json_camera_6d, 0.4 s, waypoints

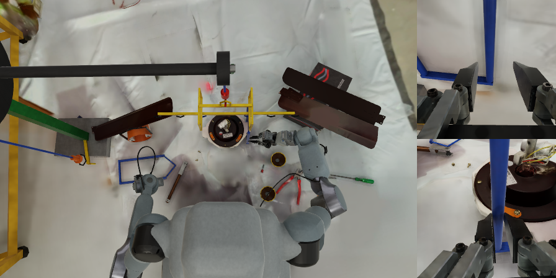R 215 5 1495, -82 4 57, 8 -98 17, 13. L -397 240 1548, -42 11 90, 13 99 -6, 37. Camera 1591, -6 -19 -98
{"right": {"position": [0.215, 0.005, 1.495], "rotation": [-0.567, -0.185, -0.802, 0.076, -0.982, 0.173], "gripper": 0.013}, "left": {"position": [-0.397, 0.240, 1.548], "rotation": [0.897, -0.087, 0.434, 0.126, 0.990, -0.062], "gripper": 0.037}}

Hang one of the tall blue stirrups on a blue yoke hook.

{"right": {"position": [0.203, 0.006, 1.499], "rotation": [-0.527, -0.193, -0.828, 0.078, -0.981, 0.180], "gripper": 0.000}, "left": {"position": [-0.397, 0.240, 1.548], "rotation": [0.897, -0.087, 0.433, 0.125, 0.990, -0.062], "gripper": 0.036}}
